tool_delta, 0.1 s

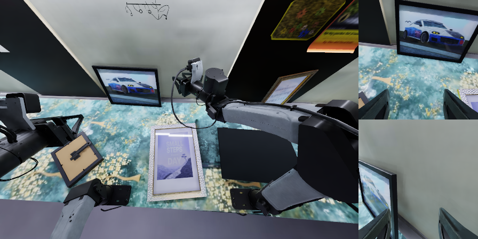R -2 336 399, -66 9 74, 75 15 65, 54. L -338 287 160, 0 51 86, 100 -8 5, 60. Camera 553, -1 88 48, 100 1 0

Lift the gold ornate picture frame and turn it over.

R470533460471480512501 L500500500500500500500
